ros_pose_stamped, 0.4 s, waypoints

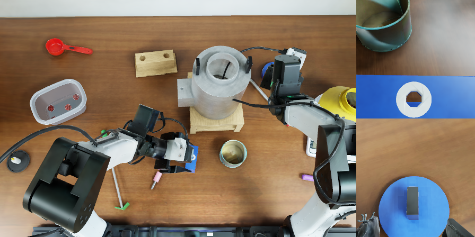R 480 -268 93, 74 -26 -62, -35 -94 -2, 37. L 218 11 53, -12 -82 -57, -99 16 -2, 68. Camera 30 33 898, 35 1 -94, 1 -100 -1
right_pose: {position: {x: 0.4795, y: -0.2679, z: 0.0935}, orientation: {x: 0.885, y: -0.164, z: 0.431, w: 0.067}}
right_gripper: {position: 0.0372}
left_pose: {position: {x: 0.2177, y: 0.0114, z: 0.0526}, orientation: {x: 0.571, y: -0.676, z: 0.309, w: 0.348}}
left_gripper: {position: 0.0678}

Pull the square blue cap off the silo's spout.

right_pose: {position: {x: 0.4795, y: -0.2679, z: 0.0934}, orientation: {x: 0.885, y: -0.164, z: 0.430, w: 0.067}}
right_gripper: {position: 0.0376}
left_pose: {position: {x: 0.2075, y: 0.0107, z: 0.0439}, orientation: {x: 0.579, y: -0.677, z: 0.289, w: 0.351}}
left_gripper: {position: 0.0271}
